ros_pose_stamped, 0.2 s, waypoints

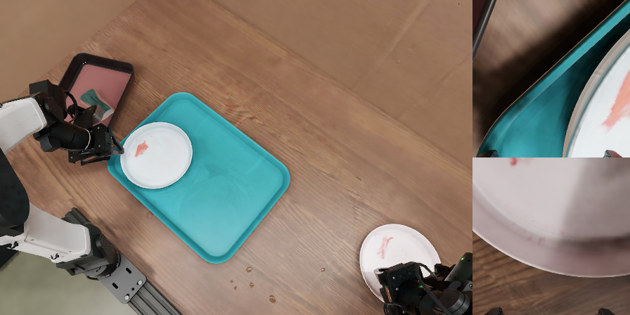R 351 -228 85, 11 27 -96, -53 -80 -29, 38. L 187 428 41, 30 -22 -93, 74 -57 37, 42. Camera 167 7 761, 27 23 -93, 65 -76 0
right_pose: {position: {x: 0.3508, y: -0.2284, z: 0.0850}, orientation: {x: -0.948, y: 0.283, z: -0.015, w: 0.147}}
right_gripper: {position: 0.0378}
left_pose: {position: {x: 0.1865, y: 0.4284, z: 0.0411}, orientation: {x: 0.882, y: 0.433, z: 0.086, w: 0.166}}
left_gripper: {position: 0.0421}

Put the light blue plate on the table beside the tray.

right_pose: {position: {x: 0.3556, y: -0.1999, z: 0.1066}, orientation: {x: -0.958, y: 0.253, z: -0.036, w: 0.134}}
left_pose: {position: {x: 0.1857, y: 0.4149, z: 0.0338}, orientation: {x: 0.884, y: 0.427, z: 0.073, w: 0.174}}
left_gripper: {position: 0.0423}
